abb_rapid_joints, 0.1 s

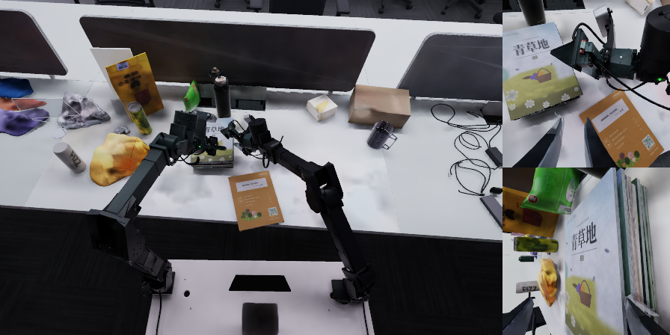R joints 33 144 118 -3 -19 61, 533 130 100, 48 74 -47, 1 -54 -84, 87. L joints -17 87 80 -39 9 -4, 401 167 232, 61 -35 -71, -31 -93 19, 22. Camera -166 26 978, 54 1 -84, 3 -100 1
T_ROB_R: MoveAbsJ [33.2,144.3,117.7,-2.9,-19.5,61.2], vmax, fine, tool0;
T_ROB_R: g_MoveTo 87.3;
T_ROB_L: MoveAbsJ [-16.6,87.1,79.9,-38.8,9.5,-4.1], vmax, fine, tool0;
T_ROB_L: g_MoveTo 22.2;

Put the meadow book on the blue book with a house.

T_ROB_R: MoveAbsJ [32.1,141.6,114.9,-4.6,-20.3,60.1], vmax, fine, tool0;
T_ROB_L: g_MoveTo 21.7;
